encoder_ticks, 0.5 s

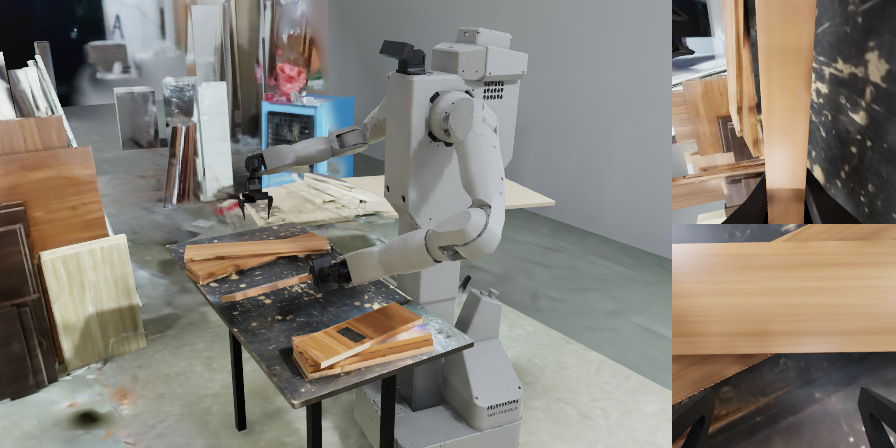R joints -3 -61 10 84 -4 -5 77, 505 -474 142, 10 52 -85, 98 -20 -1, 89. L joints 42 56 -87 -103 -47 -18 -4, 443 44 100, 21 -88 -43, -10 42 -90, 17. Camera 965 1701 912, -32 -88 -34, -94 34 0
2010,1354,2167,3008,1998,1988,2922,89,2528,2686,1061,878,1508,1844,1998,17

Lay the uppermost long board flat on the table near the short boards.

2010,1354,2167,3008,1998,1988,2922,89,2509,2673,1045,921,1476,1848,1986,29
